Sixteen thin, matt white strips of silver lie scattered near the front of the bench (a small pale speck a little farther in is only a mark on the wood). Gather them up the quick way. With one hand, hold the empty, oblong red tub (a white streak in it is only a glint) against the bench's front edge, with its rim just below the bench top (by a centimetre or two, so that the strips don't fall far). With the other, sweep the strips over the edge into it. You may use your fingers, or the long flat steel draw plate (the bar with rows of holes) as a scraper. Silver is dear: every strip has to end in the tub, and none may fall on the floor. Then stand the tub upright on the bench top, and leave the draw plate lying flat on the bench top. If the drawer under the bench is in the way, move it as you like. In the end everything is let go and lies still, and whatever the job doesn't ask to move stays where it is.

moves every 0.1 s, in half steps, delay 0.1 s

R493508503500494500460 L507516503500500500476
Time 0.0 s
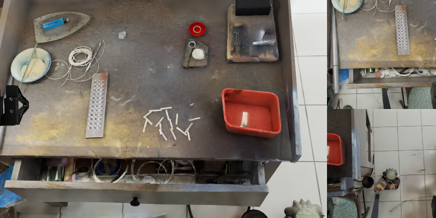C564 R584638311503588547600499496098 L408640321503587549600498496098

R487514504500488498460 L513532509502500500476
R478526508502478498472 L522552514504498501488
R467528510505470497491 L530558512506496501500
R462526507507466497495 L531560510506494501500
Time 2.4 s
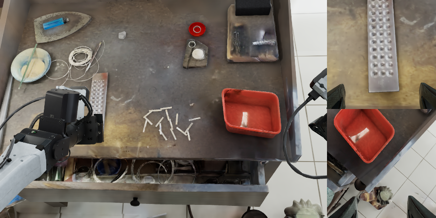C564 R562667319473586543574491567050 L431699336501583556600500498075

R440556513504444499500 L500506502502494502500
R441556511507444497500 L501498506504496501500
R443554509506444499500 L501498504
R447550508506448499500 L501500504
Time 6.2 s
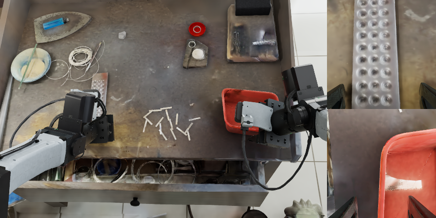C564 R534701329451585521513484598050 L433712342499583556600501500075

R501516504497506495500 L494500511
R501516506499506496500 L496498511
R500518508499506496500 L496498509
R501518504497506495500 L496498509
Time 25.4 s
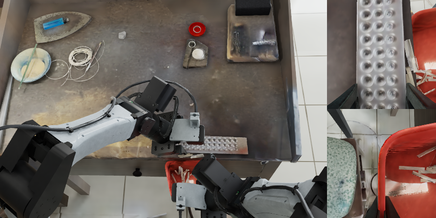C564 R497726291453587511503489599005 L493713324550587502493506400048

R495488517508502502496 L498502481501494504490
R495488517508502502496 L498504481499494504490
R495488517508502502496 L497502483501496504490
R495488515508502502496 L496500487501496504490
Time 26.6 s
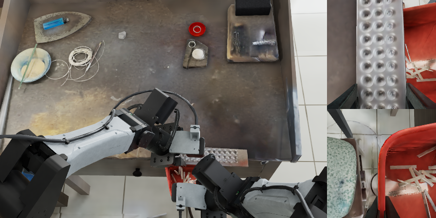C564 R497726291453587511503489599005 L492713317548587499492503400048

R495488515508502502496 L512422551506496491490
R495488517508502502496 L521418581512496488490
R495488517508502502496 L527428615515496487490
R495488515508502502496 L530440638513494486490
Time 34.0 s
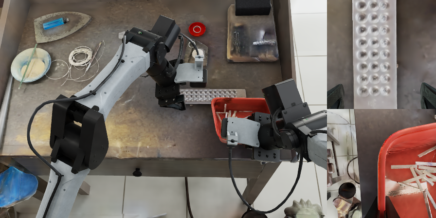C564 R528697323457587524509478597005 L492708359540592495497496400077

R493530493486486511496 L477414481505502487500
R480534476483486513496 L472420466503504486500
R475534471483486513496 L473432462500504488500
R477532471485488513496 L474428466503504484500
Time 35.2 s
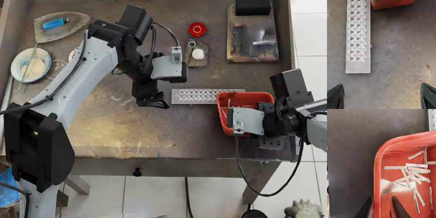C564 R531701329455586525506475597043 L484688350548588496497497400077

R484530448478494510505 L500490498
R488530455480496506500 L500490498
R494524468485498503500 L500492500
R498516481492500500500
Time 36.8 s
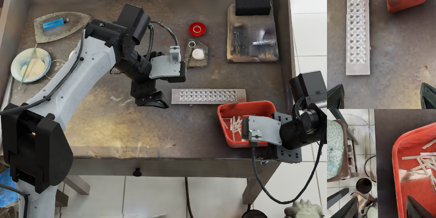C564 R537695316452588508505494600048 L484687350550587496496498400077

R520430524522498502500
R515438525520498502500
R513442525520498502500
R514444523518498501500
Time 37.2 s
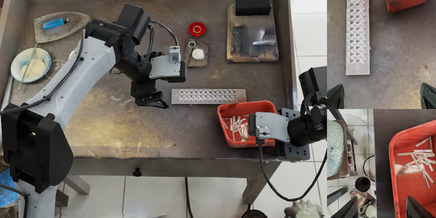C564 R539690315452587509505492600048 L484687350550587496496498400077

R516444523518498501500
R515442525520498502500
R516442523520498502500
R512446523518500501500
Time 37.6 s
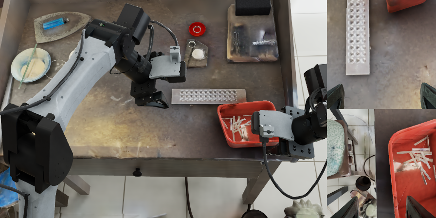C564 R541688315451587509504493600048 L484687350550587496496498400077

R510450524518500501500
R508456524518500501500
R508458522518500501500
R508460522518500500500
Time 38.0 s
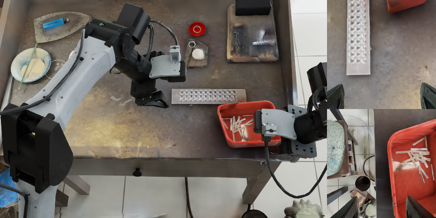C564 R541687315451587509504492600048 L484687350550587496496498400077

R508460522518500500500
R506466520514500501500
R504482511508500500500
R501494504
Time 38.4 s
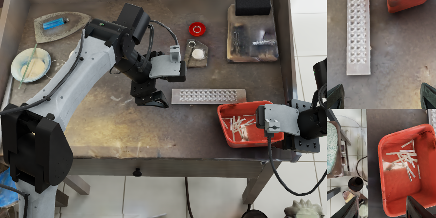C564 R542682318451586515505485599048 L484687350550587496496498400077

hold
hold
hold
hold
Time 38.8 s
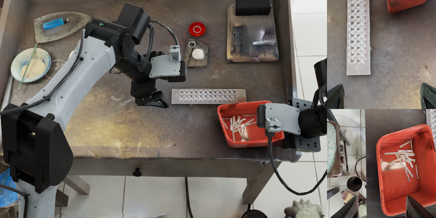C564 R542682318451586516504485599048 L484687350550587496496498400077

hold
hold
hold
hold
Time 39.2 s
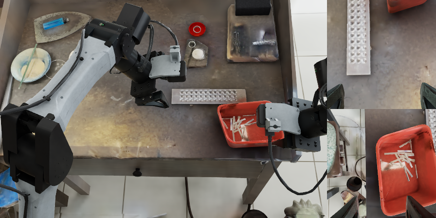C564 R542682318451586516504485599048 L484687350550587496496498400077

hold
hold
hold
hold
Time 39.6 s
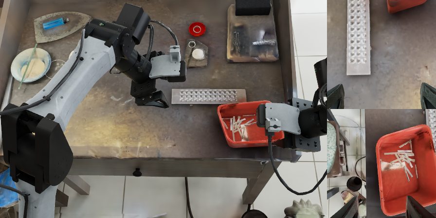C564 R542682318451586516504485599048 L484687350550587496496498400077

done
